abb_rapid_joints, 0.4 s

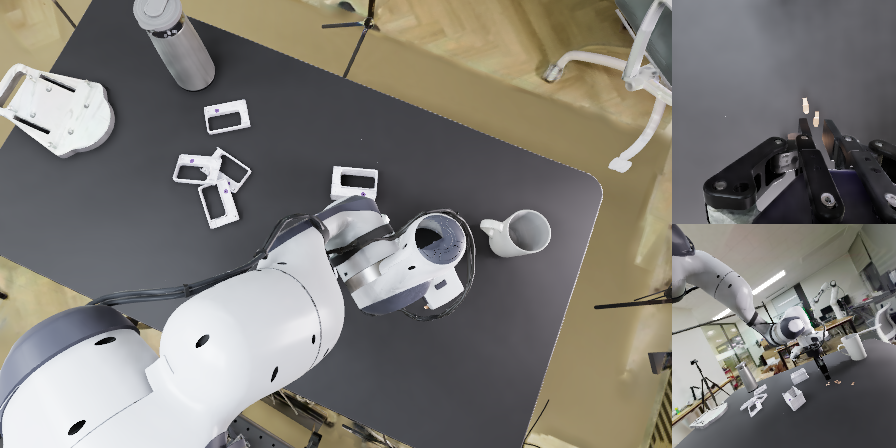R joints -9 35 -14 -115 15 148 42, 551 -242 38, -1 -1 -100, 97 24 -1, 19. Camera 400 -163 964, 18 9 -98, 47 -88 0
MoveAbsJ [-9.4,34.8,-13.7,-114.6,14.6,147.5,42.2], vmax, fine, tool0;
g_MoveTo 19.1;

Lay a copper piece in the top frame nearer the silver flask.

MoveAbsJ [-11.3,38.1,-12.0,-112.2,15.8,148.6,39.7], vmax, fine, tool0;
g_MoveTo 19.9;
